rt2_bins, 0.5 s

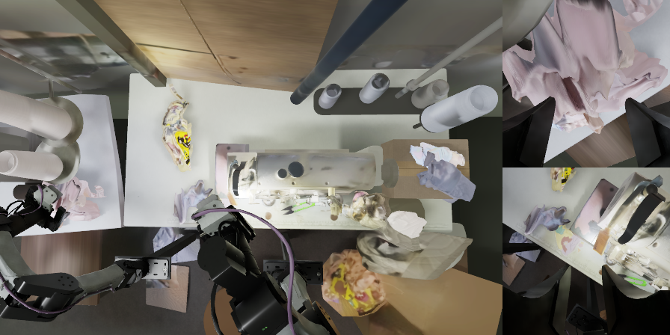R 229 -92 392, 62 39 -68, 54 -84 0, 34. L 229 525 127, 42 -18 -89, -62 -78 -13, 76. Camera 299 -195 1068, 7 7 -100, 1 -100 -7

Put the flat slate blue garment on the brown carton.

0 121 173 107 124 135 137 154 128 128 128 128 128 128 31
